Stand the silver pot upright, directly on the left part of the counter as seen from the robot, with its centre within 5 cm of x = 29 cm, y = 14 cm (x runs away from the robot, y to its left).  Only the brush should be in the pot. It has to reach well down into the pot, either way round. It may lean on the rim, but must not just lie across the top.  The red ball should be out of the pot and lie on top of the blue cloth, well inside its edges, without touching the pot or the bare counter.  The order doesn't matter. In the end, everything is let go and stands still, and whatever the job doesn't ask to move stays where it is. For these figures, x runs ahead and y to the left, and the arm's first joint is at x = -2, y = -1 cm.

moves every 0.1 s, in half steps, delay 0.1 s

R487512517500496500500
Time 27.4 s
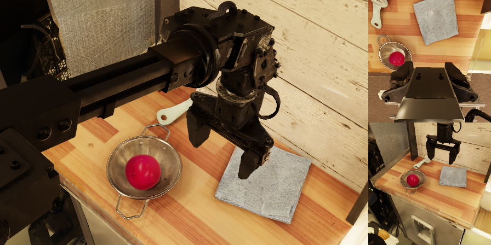C553 R512622329494600494423499564056

R481522535502494498500
R455542568505470497500
R438556596509448494500
R426562605507440493500
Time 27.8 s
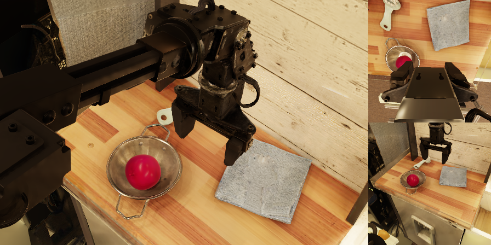C553 R506627337496600496416499555056

R424564606507440493500
R441548581505460495500
R460534555501482496500
R484514532504494497500
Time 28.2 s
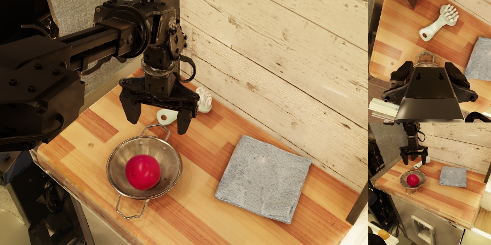C553 R492638354498600497403499525056

R499502516
R506498509
R507498507
R507496507
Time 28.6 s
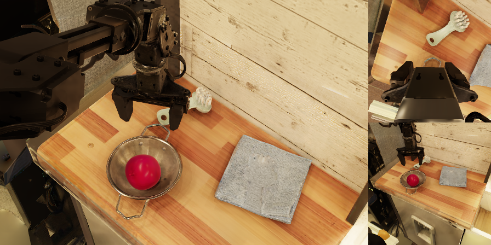C553 R490640356499600497403499522056

R507496507
R505498505
R505498503
hold
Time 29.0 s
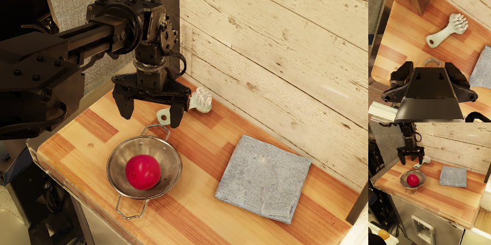C553 R490640356499600498403500522056

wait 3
R507514496498500498500
R513530493498502498500
R509540494
R507544493
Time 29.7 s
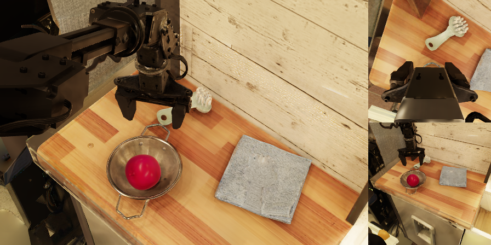C553 R491642357500600500403500523056

R503536493
R498528492
R498518490496502501460
R498510490498502500460
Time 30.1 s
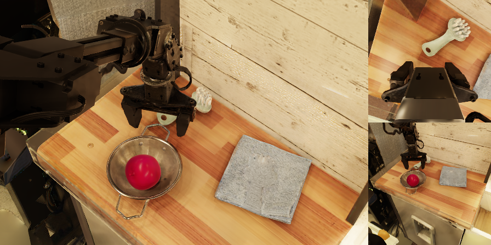C553 R492647358500600501403500524056

R498506490498500500460
R498506490496500501465
R498504492498500500465
R498506492498500500465
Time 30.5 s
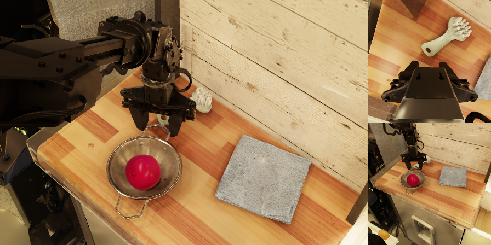C553 R492648358500600501403500524036

R499488494
R501470496
R502462500
R503456505
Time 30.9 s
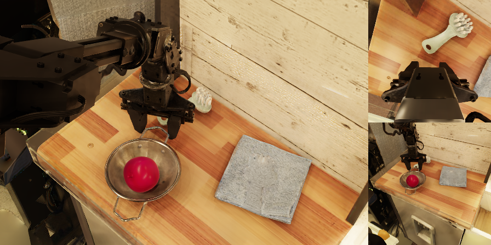C553 R492647357499600498403500524036

R504468507
R503482505
R504486507
R504486507
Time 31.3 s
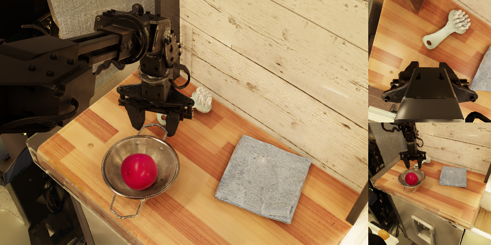C553 R491645356499600497403500524036

R504486507
R503488505
R503490505
R503494504
R502496502
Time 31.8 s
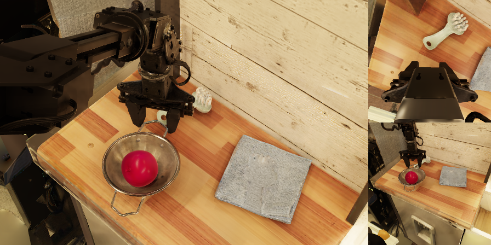C553 R492643356499600498403500524036

hold
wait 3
R487504515500490500490
R473510528498480500490
R453512550498454500490
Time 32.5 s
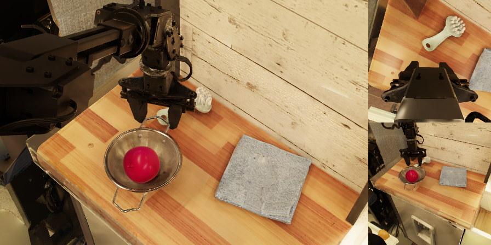C553 R492642358500600500403500523036

R440514567496432499490
R447526558498454498490
R459540539500480500490
R477544515498492500490
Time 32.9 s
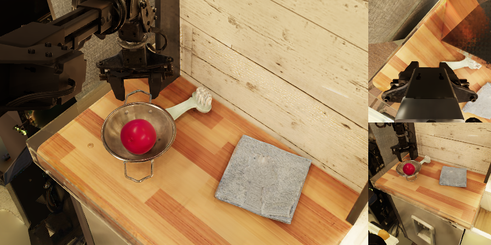C553 R484643369501600500400501492036

R488540502
R494524499498498502521
R495514497498498502521
R495510497498498500517
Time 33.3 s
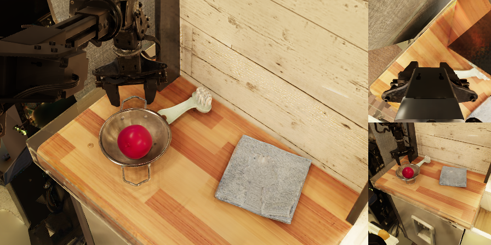C553 R482648371501600500400501491045

R495510497
R495510497
R495510497
R498508498
R498506500
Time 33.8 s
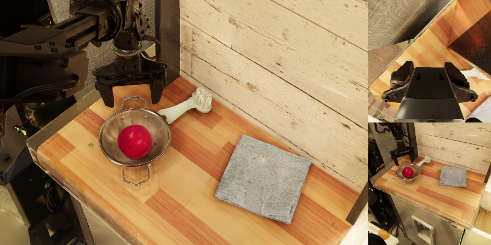C553 R482648371501600500400501491055

R498506498
hold
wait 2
R500476500
R500452502
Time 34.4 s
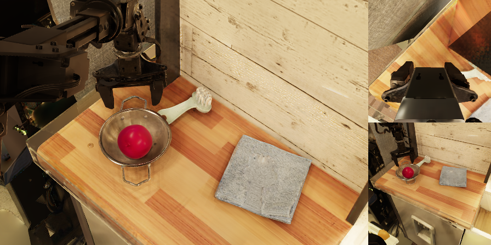C553 R482649370501600499400501490055

R506444478498502500500
R514434460502506500500
R517452431504508499500
R515480405504508499500
